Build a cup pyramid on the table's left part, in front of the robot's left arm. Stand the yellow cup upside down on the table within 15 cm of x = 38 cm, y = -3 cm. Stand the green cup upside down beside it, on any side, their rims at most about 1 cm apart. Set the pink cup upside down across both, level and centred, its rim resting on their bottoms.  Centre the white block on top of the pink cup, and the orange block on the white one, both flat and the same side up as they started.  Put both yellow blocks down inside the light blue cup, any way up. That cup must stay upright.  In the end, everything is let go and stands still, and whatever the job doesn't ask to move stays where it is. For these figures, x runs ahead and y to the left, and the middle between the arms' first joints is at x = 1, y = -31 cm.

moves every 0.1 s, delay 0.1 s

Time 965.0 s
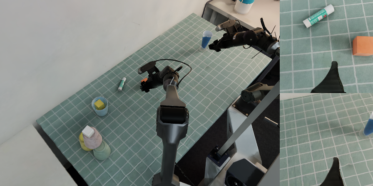C558 R595696446466576555585500552060 L510728408465585540578503562059

L505502514502502501500
L505502514502502501500
L505501513
L505500511502502501500
L505500511502502501500
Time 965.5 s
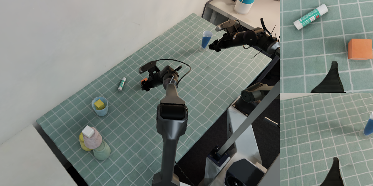C558 R595696446466576555585500552060 L511732412466585541579503561059

L505499510502502501500
L505499510502502501500
L504497509502502501500
L504495507502502501500
L503493506
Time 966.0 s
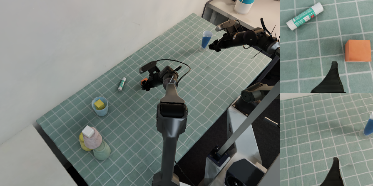C558 R595696446466576555585500552060 L512735414467585541580502560059

L503493505
L503493505
L503493504
L503493504
L503492504
L503492504
L503493504
L503493504
L503493504
L503493504
L503492504
L502493504
L501495502
L500496501
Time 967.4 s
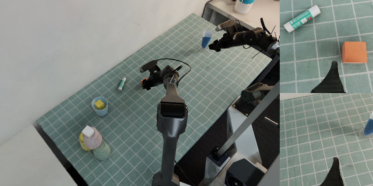C558 R595696446466576555585500552060 L513734415467584543580501559059

L500497501
L500497501
L500497501
L500497501
L500497501
L500497501
L501498500
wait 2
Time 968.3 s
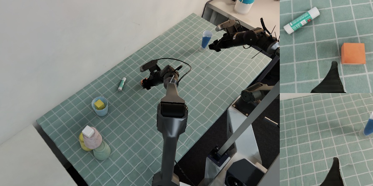C558 R595696446466576555585500552060 L513733416467584543581502559059

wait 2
L498504501
L497509503
L494519508
L491528512
L489528513
L488525512
L489515509
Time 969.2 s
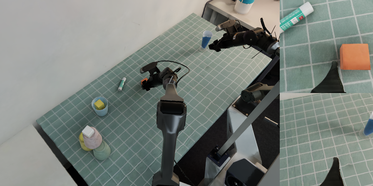C558 R595696446466576555585500552060 L512742419467584543582503557059

L492508506
L494503504501499500494
L495502503501499500494
L496502502501499499488
L496502501501499499488
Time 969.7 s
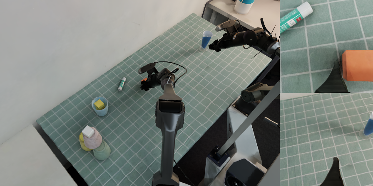C558 R595696446466576555585500552060 L510744420466584543582503557052

L496502501501499499488
L496502500501498499488
L496502500501498499488
L496502500500498499488
L496502499500499499488
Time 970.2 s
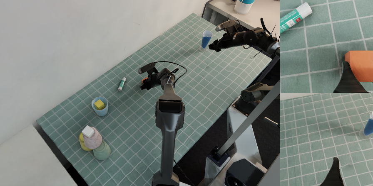C558 R595696446466576555585500552060 L511744421466583544582503558029

L496502499500499500488
L496502499500499499494
L496502499500499499494
L495496499500499499494
L496490498500499499504
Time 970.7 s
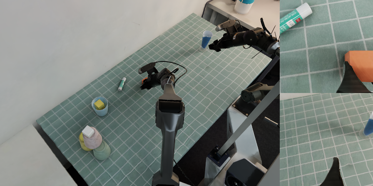C558 R595696446466576555585500552060 L511744421466583544582503558027

L493474492500497499500
L489458485500496499500
L482448472500494500500
L477447460500493500500
L473455449499492499500
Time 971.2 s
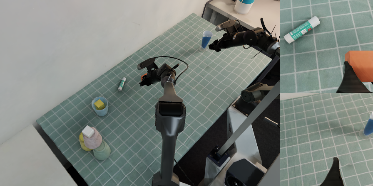C558 R595696446466576555585500552060 L509730417466582545581501559027

L471460443498492499500
L470464440498492499500
L470465439498492499500
L474471446498493499500
L477477452498494499500
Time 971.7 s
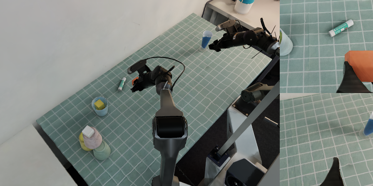C558 R595696446466576555585500552060 L497712396462582542575501566027

L480482457498495499500
L485489468498496499500
L485490467498496499500
L484489464498496499500
L482486459498495499500
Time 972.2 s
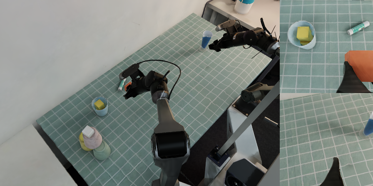C558 R595696446466576555585500552060 L490703383459582540572501570027

L486490467498495499500
L486490467499496498500
L484490464498496498500
L482488459498495498500
L486492468498496499500
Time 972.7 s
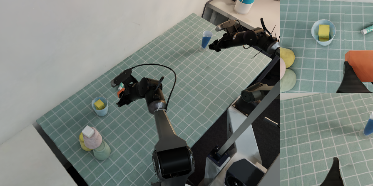C558 R595696446466576555585500552060 L484696370458582538568501573027

L486493467499496499500
L485493464499496498500
L482491459499496498500
L487493468498497498500
L487495468498497498500
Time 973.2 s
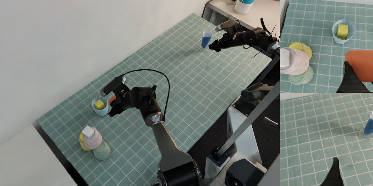C558 R595696446466576555585500552060 L476690357456582536564501576027

L485495465498496498500
L482494460499496498500
L487496469499497499500
L488500471499497498500
L487503472499497498500
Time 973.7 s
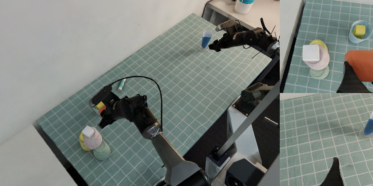C558 R595696446466576555585500552060 L469686345454582534561502579027

L486505472499497498500
L489504476
L491503482501498499500
L493504487
L493505490
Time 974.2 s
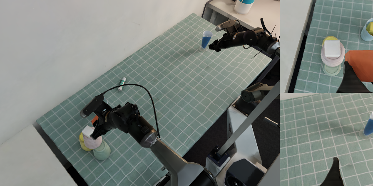C558 R595696446466576555585500552060 L464687335454584531559503581027

L494505492
L495505493
L495505494501499499500
L495504494
L495505494
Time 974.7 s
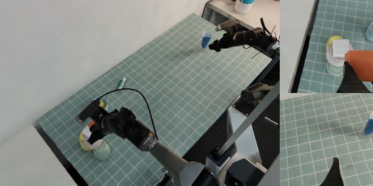C558 R595696446466576555585500552060 L461688332454584530558502581027

L496504497
L498504499
L499503500
L499503500
L500503500
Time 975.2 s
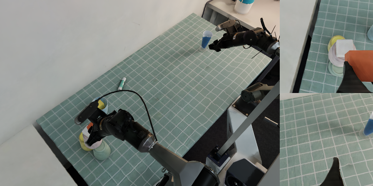C558 R595696446466576555585500552060 L460688330454584530558502581027

L500503500
L500503500
L500504500
L500504500
L499503500
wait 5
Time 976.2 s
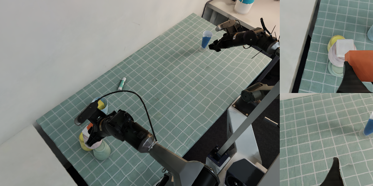C558 R595696446466576555585500552060 L460689330455584531558501582027

hold
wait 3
L497502501
L494503502
L486507505
L480511508
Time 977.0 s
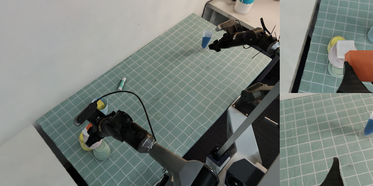C558 R595696446466576555585500552060 L459689331454583531557501582027

L478513509
L479512509
L485509507
L491507505
L496505503
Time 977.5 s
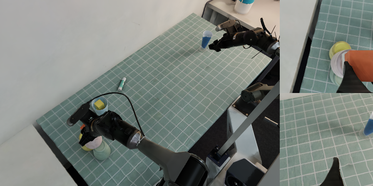C558 R595696446466576555585500552060 L452695333455584531557501582027

L498505501
L499504500500499500533
L499503500500499500533
L500502500500499500521
hold
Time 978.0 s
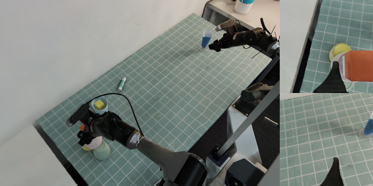C558 R595696446466576555585500552060 L452696334454583531557501582058

hold
hold
hold
L502495498
L504490497
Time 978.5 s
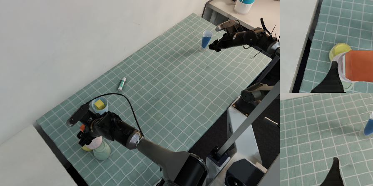C558 R595696446466576555585500552060 L452696333454583531557500582060

L513477491
L520463485
L528455478
L534455474501501502500
L528469478
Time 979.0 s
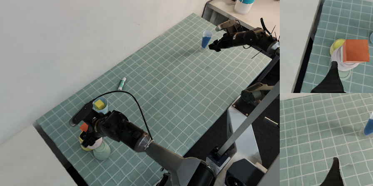C558 R595696446466576555585500552060 L458686329454583531556501583060

L519481486
L511489492
L509491494
L509490494
L508490495
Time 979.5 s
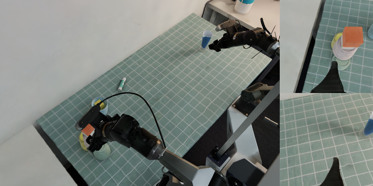C558 R595696446466576555585500552060 L463681324453583531556501583060

L506491497
L504493499
L503494499
L503494499
L503494500
L503494500
L503494500
L503494500
L503494500
L503494500
